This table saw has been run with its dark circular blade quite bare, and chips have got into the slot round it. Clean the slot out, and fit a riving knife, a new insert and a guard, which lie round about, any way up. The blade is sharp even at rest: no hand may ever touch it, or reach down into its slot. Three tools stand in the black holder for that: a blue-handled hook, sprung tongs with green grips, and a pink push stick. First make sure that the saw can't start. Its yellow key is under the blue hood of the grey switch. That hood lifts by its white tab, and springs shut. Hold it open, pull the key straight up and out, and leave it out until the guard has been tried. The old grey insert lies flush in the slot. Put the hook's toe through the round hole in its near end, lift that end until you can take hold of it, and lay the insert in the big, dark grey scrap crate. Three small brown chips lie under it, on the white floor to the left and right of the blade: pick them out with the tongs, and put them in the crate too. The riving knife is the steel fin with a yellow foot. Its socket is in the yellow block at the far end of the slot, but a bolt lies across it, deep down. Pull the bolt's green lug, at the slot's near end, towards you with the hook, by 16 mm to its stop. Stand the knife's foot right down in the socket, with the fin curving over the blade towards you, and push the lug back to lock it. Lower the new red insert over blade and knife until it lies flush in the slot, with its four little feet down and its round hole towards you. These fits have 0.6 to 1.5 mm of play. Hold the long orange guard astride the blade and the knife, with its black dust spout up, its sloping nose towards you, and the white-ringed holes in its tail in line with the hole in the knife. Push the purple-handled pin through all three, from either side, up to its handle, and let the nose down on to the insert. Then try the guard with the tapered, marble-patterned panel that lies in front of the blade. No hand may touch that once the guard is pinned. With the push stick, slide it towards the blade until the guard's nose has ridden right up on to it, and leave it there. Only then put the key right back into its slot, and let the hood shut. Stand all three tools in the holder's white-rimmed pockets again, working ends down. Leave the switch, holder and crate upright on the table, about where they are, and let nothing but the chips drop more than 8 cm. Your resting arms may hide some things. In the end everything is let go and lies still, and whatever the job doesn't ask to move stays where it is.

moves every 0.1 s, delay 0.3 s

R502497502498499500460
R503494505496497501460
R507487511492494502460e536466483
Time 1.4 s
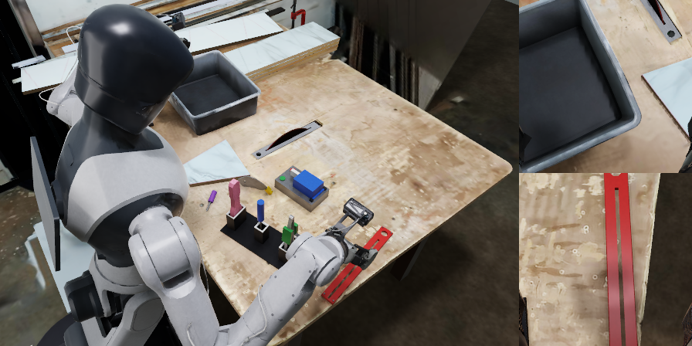C546 R565721398555559558570504429121e478729326 L442679556581557513515501401121e342694514

R511480516488492502469e549450481
R516477513484492501481
R516475514485492501493
R514474517487491501500e543450509
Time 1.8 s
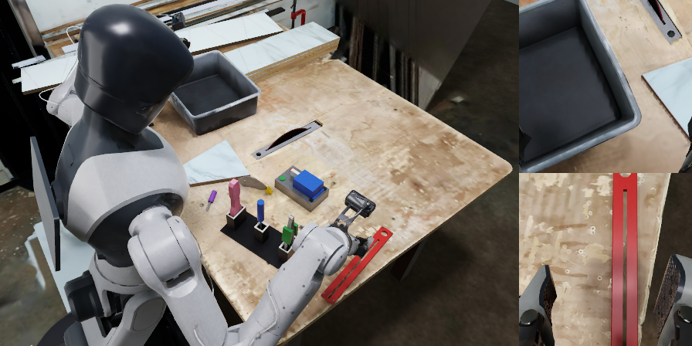C546 R566718402549565557575502434072e486722324 L442679556581557513515501401121e342694514

R513473520487490501500e538438504
R515474515485491500500 Le496496499
R514473516486491500500 Le496495499
R508474525485488499500 L505502497500501500460
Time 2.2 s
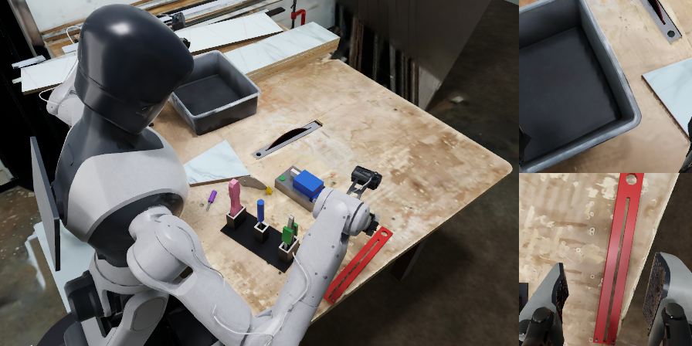C546 R569710410539578549584492446059e505703326 L442679556581557513515501401121e342694514

R504474532484484498500 L511503493500502499460
R494480540486482496500 L523509484500505498460
R488485542488482494500 L533512478500506497471
R475497548490479494500 L545518471500509497483
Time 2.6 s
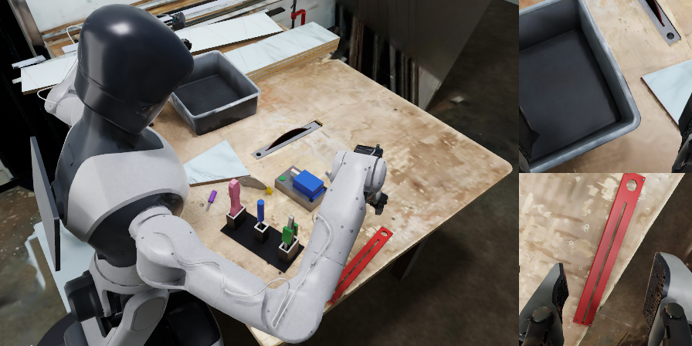C546 R572702421528589535593483468059e517677335 L444679555582555512514501401090e341692514

R469501552491478493500 L552520466500511496494
R465505554491476493500e504484537 L552527462499513496500
R463505555492475493500e501482539 L550531461498515496500
R465508552493477492500 L545539461498519496500
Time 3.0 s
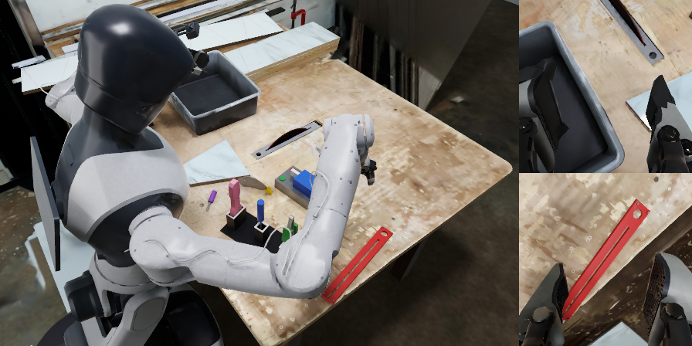C546 R566699436527591530596473494059e520665348 L459683546586550505505501400062e342690516

R466512549493479492500 L540544464498520496500
R465522543495480491500 L527541474497516498500
R466530538497482490500e497496523 L516534481498513499500
R466541529498484489500e498500514 L514528486499512499500
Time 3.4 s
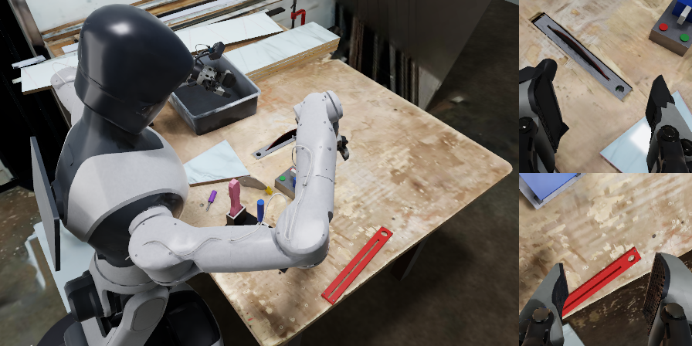C546 R552702458528591530589464529059e521661362 L480694530589541482480500402061e348680523

R469544522500487487500 L513529485499512499500
R470545516501489490500 L515535482499514499500
R472545513501490492500 L517541478499517498500
R479536509502492493500 L515538480499515499500
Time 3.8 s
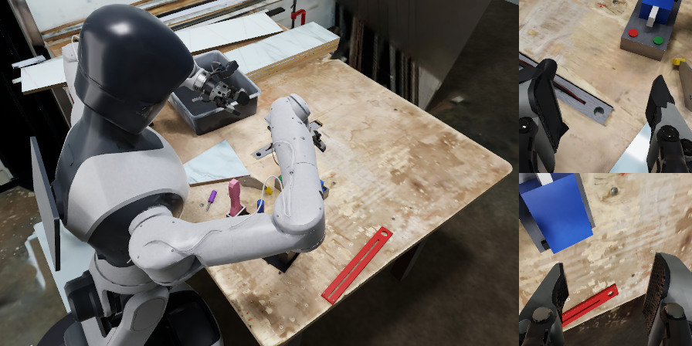C546 R539714473535587535572451549059e520661371 L488705521586535463461499408061e360664531

R481531507501494495500 L512532484499512500500
R488520504500496497500 L508520490500508500500
R491513503500497498500 L505513494500505500500
R496506501 L503506498
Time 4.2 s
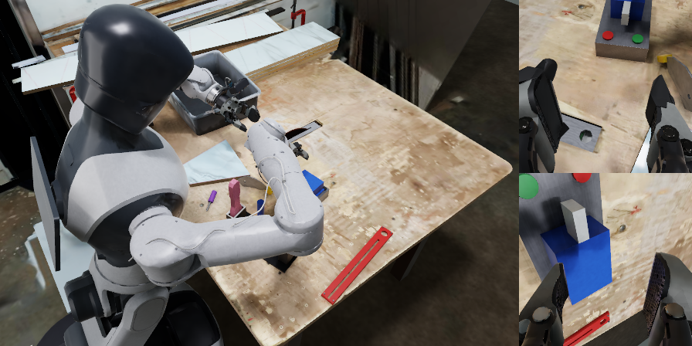C546 R531729478541581542559441555059e521667374 L495718513578530445442500419061e381653535

R497504500 L501503500
hold
hold
hold
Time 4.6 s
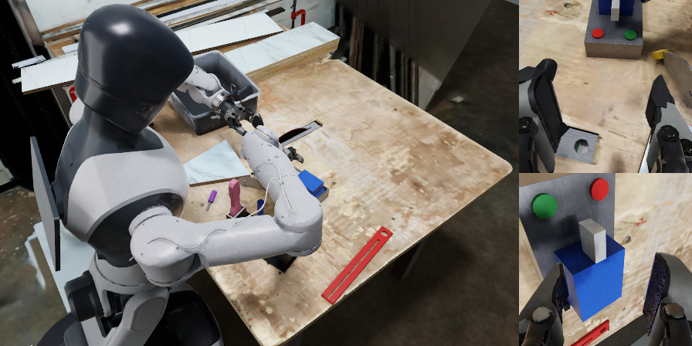C546 R528733479542579544555439557059e521670376 L497723511574530440437500422061e389654536

R504509505
R508515509
R509517508
R507513507
R505510505
R504508504
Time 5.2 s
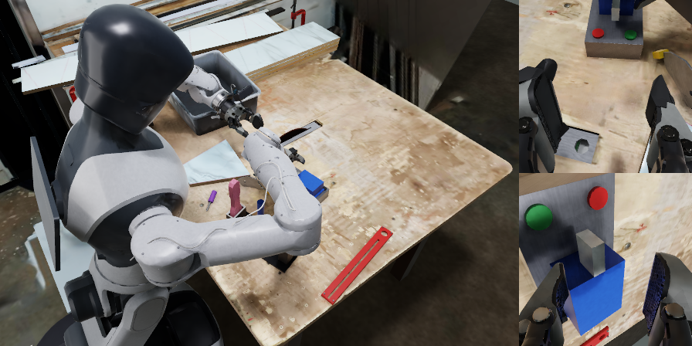C546 R530737482542579544555439557059e520672377 L497722511574530440437500423061e389654536

R504507503
R503507503
R503506503
R503506503
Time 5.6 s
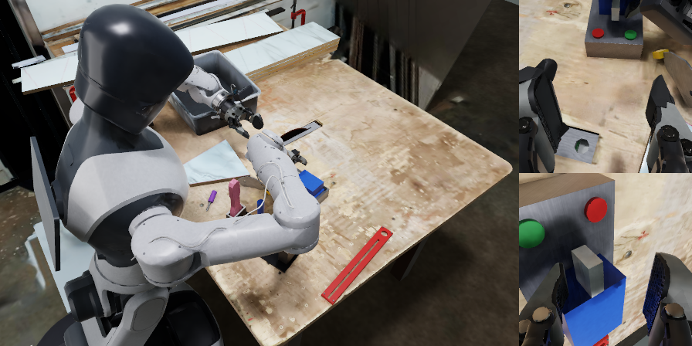C546 R532740484542579544555439557059e520673379 L497722511574530440437500423061e389654536

R503505502
R502505501
R501503501
hold
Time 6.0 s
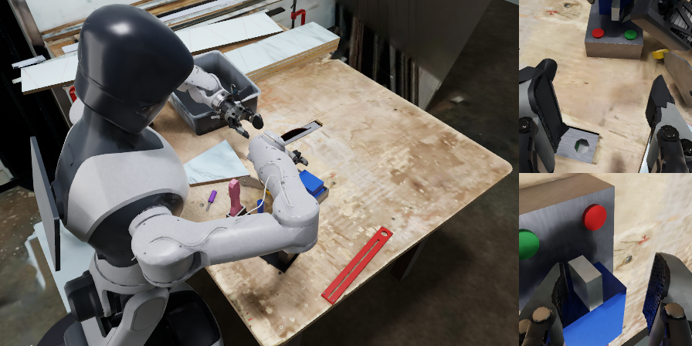C546 R533742485542579544555439557059e520674380 L497722511574530440437500423061e389654536

hold
hold
hold
R503492501502505502500
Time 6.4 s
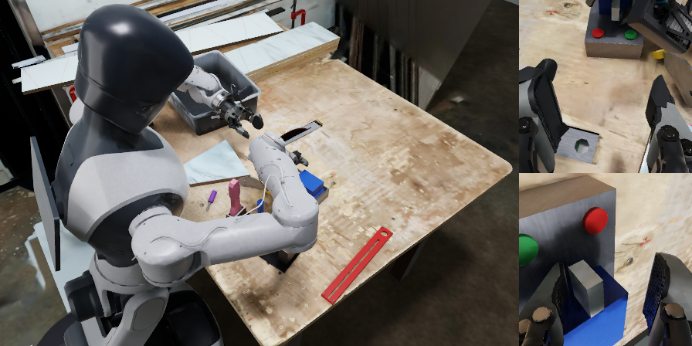C546 R533743485542579544555439557059e519675381 L497722511574530440437500423061e389654536

R506485502505509505500
R509478498507512507500
R513473494509514507500
R515472490509515507500
R517473487509515507500
R518476485509516507500
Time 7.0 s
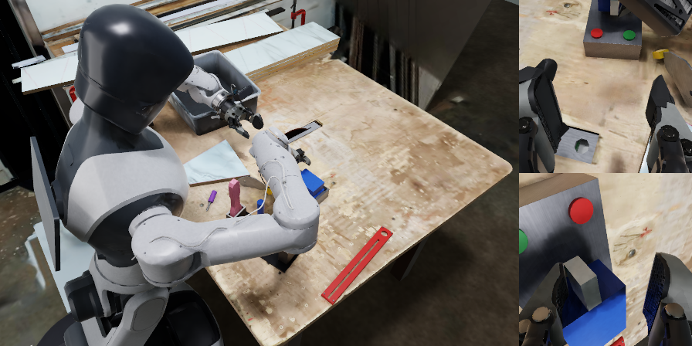C546 R535739484541580543567441545059e520674379 L497722511574530440437500423061e389654536

R519478483508516507500
R519482483508515507500
R519484483508516507500
R518488482508516508500
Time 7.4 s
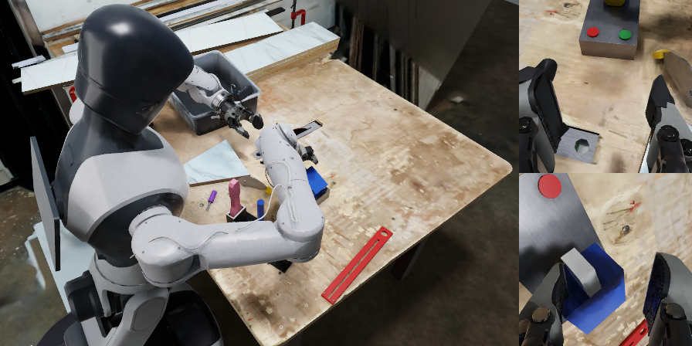C546 R539730480541580545581446523060e521674373 L497722511574530440437500423061e389654536

R517490482508515508500
R516492482508516507500
R516494482508516507500
R513497484507514507500 L510505490
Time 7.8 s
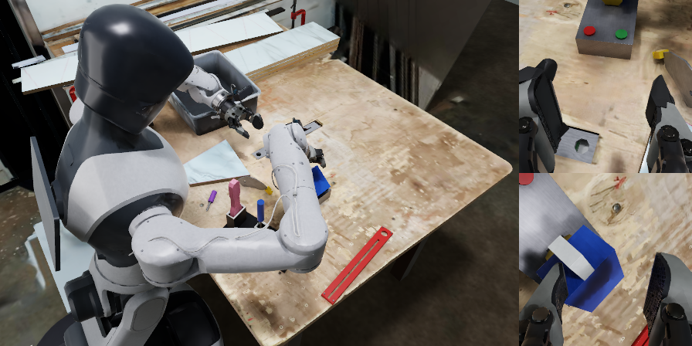C546 R545724474541579545589455499060e522675367 L497722511574530440437500423061e389654536

R512498486506513507500 L520510480500502500500
R510498489505510505500 L520510477
R510499489505510505500 L521511479501501501500
R510500488506512506500 L523512478501501501500
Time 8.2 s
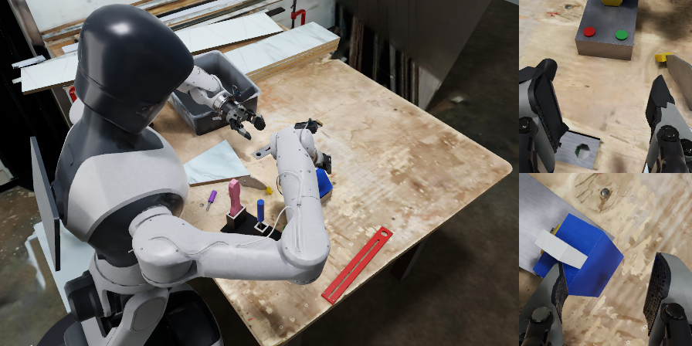C546 R549722468541579545591466477060e522676361 L500724509574530439437500423061e392654536

R509500489506510505500 L520510478
R505500490505509505500 L520511479500502501500
R504501490506510506500 L523512478
R504501492505509506500 L521511480501502500500
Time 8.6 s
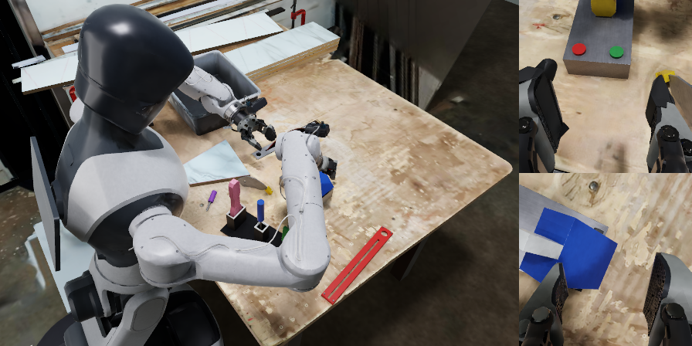C546 R553722464542579545588475461060e522678358 L509728499572531438435500424061e403656535

R504502491505510506500 L520511479e530503489
R504501491505510506500 L522511480500501501500e531502487
R504501492505508505500 L519511480501503501500
R502500496503505503500 L511507490
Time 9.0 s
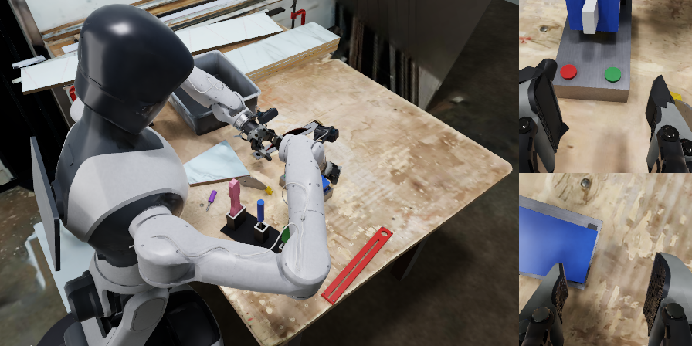C546 R555722461542579545584485447060e521680354 L517732491570531436433500426061e414658532

R501501496502504503500 L509505491
R501501496503505503500 L510505491
R501501496503505502500 L510505490e516499490
R500501496502503502500 L509504493500500501500e516497490
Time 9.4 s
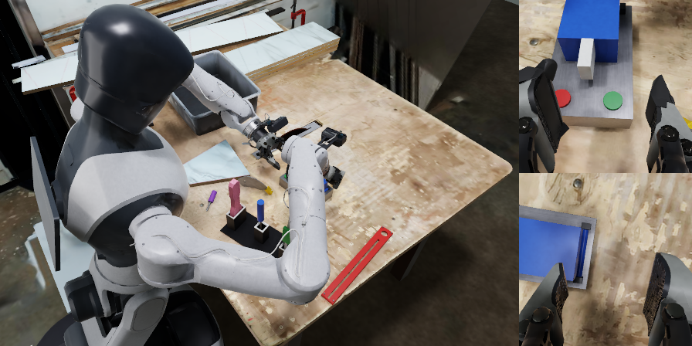C546 R557723458542579545579493438060e521682352 L524735484569532435431501428061e423660528

R500501497501502502500 L506505495
R501500497501503502500 L505503497
R500500498501503502500 L504503497
L504502497500501500500
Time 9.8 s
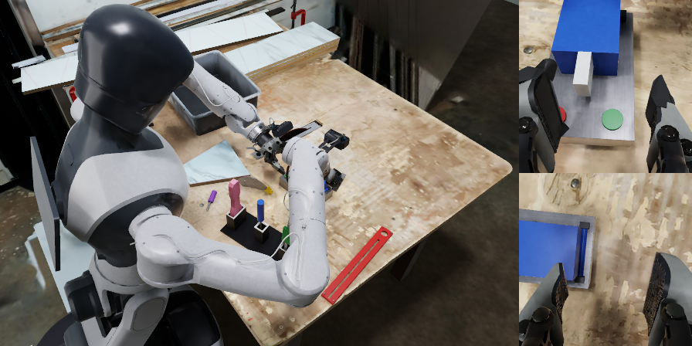C546 R557723457543578545575497434060e521683351 L527737481568532434431500428061e428660525

R500500498501502501500 L505502497e510497492
R501500498502502502500 L504502497e511495491
L503503498
L502501501
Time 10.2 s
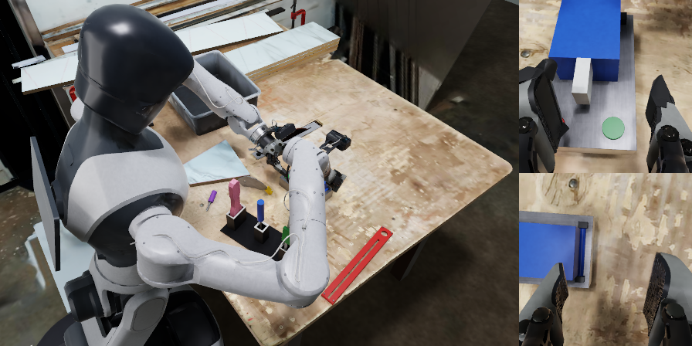C546 R557723457543578545573499432060e521684351 L529738479568532434430500428061e430660523

hold
hold
hold
hold
